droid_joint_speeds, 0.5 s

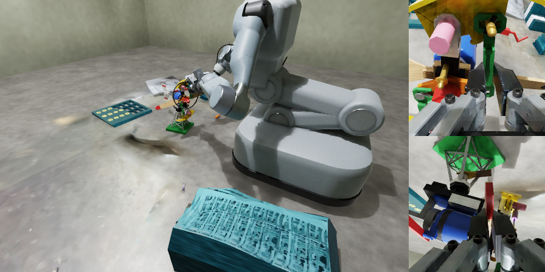R joints -5 28 -69 122 -128 30 -11, 379 -68 266, 41 50 -76, -87 46 -17, 5. L joints 73 -44 8 -122 -49 11 -19, 406 40 311, 75 -51 -43, -44 -86 27, 10. Camera -277 1069 770, 41 -73 -54, -87 -49 1

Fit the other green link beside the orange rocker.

[0.00, 0.00, 0.00, 0.00, 0.00, 0.00, 0.00, 1.00, -0.06, 0.02, 0.10, -0.01, 0.30, 0.09, -0.11, 1.00]
